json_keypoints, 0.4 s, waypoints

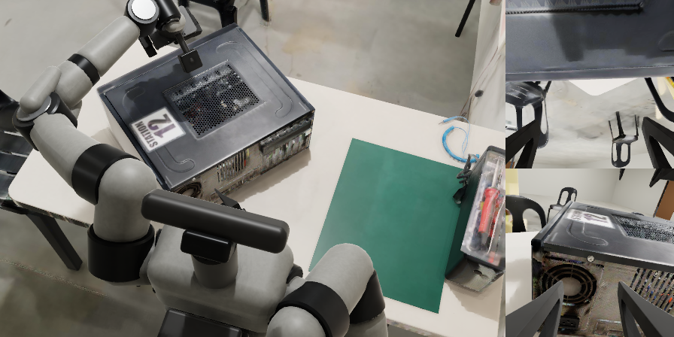R 250 124 167, 65 76 -1, 75 -63 19, 47. L 565 328 275, 26 34 -90, -77 63 1, 89. Camera -266 -126 1242, 49 14 -86, 28 -96 0
{"right": {"points": [172.1, 32.4, 168.2, 224.8, 145.0, 160.4, 274.9, 102.6, 173.2]}, "left": {"points": [533.4, 287.3, 383.0, 522.6, 362.7, 275.3, 607.3, 293.3, 273.9]}}

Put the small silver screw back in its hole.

{"done": true}
